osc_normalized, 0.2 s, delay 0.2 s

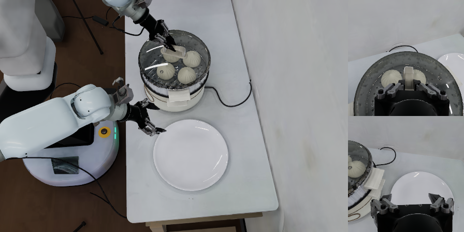R 505 -336 265, 65 13 -75, 20 -98 0, 89. L 575 -37 282, 62 -25 -74, -36 -93 0, 21. Camera 511 -785 1190, 4 45 -89, 100 -9 0

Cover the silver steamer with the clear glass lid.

[0.000, 0.000, 0.000, 0.000, 0.000, 0.000, -1.00, -0.005, 0.000, -0.025, 0.000, 0.000, 0.000, 1.00]
